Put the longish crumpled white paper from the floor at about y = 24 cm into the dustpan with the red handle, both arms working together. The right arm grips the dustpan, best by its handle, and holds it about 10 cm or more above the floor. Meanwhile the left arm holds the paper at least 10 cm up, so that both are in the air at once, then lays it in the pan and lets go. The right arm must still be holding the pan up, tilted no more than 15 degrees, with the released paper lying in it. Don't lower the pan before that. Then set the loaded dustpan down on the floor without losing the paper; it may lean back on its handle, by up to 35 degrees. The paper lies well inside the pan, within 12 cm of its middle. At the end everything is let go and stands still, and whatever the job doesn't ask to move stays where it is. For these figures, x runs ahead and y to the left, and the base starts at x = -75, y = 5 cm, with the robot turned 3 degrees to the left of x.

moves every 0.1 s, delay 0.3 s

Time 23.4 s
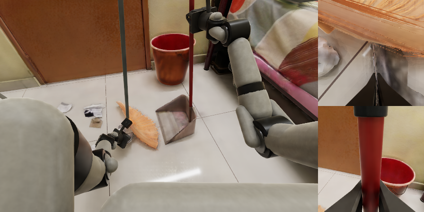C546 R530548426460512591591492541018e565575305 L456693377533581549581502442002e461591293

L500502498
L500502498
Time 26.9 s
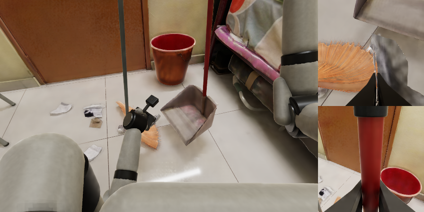C546 R538517411437514576576493564018e579561308 L495649374537580546576502435002e474607265

R501494491501497500490 L525491513
R501493489501496500490 L536492512501500500499
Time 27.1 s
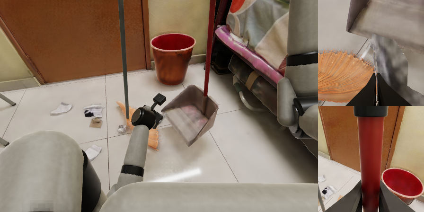C546 R540516410436513575575493565018e581561307 L502647376539580546575502433002e476606268

R502493492 L523489512
R501494495 L520491514
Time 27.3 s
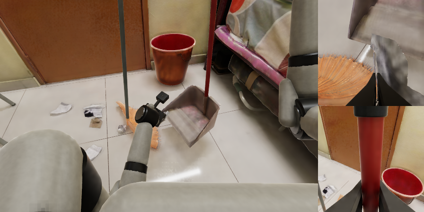C546 R540516409434513574574493567018e582561306 L506648377538580546575502434002e479605270

R499494496 L526496514502499500499
R498494496 L535498512
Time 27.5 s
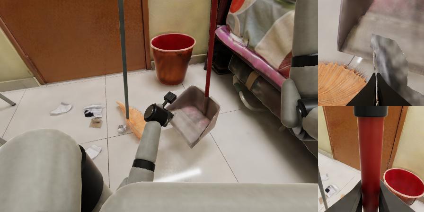C546 R540516408433513573573493568018e582561306 L512647377539580545575501433002e481605271

R499494496 L525493512
R499495497 L521495517503498499499
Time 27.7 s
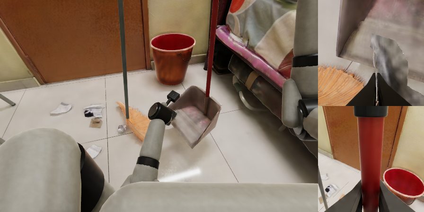C546 R541516408433513573573493568018e582561306 L517649378538581545575501434002e485603273

R500497498 L523502519503497500499
R499498499 L526504518502498499499
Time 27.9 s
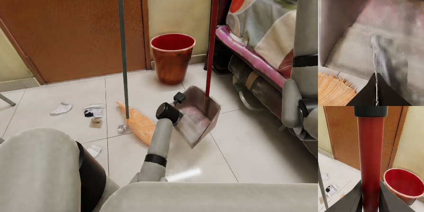C546 R540515407433513573573493568018e583561306 L524650379539581544575500434002e489602275

L518498516502498499499
L511496517503498499499
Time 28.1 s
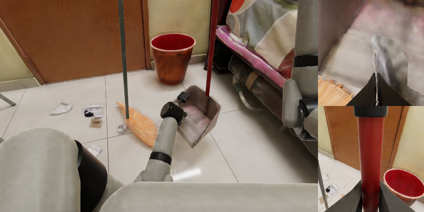C546 R540515407433513573573493568018e583561306 L529652381538581545576501435002e492600277

L509497518503498499499e504491514
L507500516503498499499
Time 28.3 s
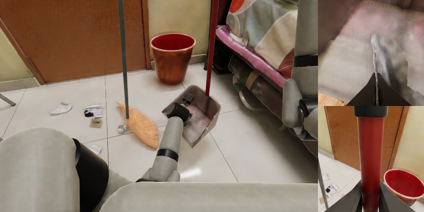C546 R540514407433513573573492568018e583561306 L533654382538581545576500435002e496598279

L505497515503498500499
L504495514503498500499
